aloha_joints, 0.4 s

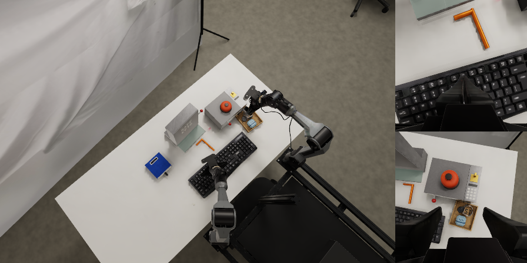R joints -11 90 -75 5 56 -13, 378 -294 217, 41 6 -91, 16 -99 1, 82. L joints -45 105 -51 25 23 -49, 290 67 38, 35 -12 -93, -30 -95 1, 0. Camera 189 252 1434, 21 -19 -96, -68 -73 -1
[-0.793, 1.830, -0.899, 0.440, 0.403, -0.848, 0.00, -0.200, 1.575, -1.300, 0.088, 0.977, -0.219, 0.83]

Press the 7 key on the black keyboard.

[-0.792, 1.846, -0.884, 0.441, 0.399, -0.846, 0.00, -0.200, 1.575, -1.300, 0.088, 0.977, -0.219, 0.83]
